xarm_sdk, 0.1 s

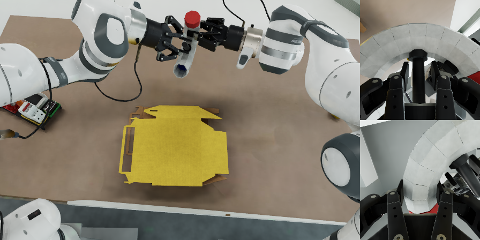R 661 -3 285, 22 98 -1, -96 22 15, 49. L 599 13 271, 21 -79 -58, 82 -18 54, 35. Camera 8 1 965, 43 2 -90, 7 -100 2
right.set_servo_cartesian([661.0, -2.6, 285.3, 93.4, 81.3, 170.7])
right.set_gripper_position(474)
left.set_servo_cartesian([598.7, 12.8, 271.3, 136.9, 37.4, 48.1])
left.set_gripper_position(337)

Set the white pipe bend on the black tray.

right.set_servo_cartesian([661.0, -2.4, 285.2, 93.7, 81.3, 171.0])
right.set_gripper_position(87)
left.set_servo_cartesian([598.5, 12.6, 271.3, 136.9, 37.5, 48.1])
left.set_gripper_position(302)
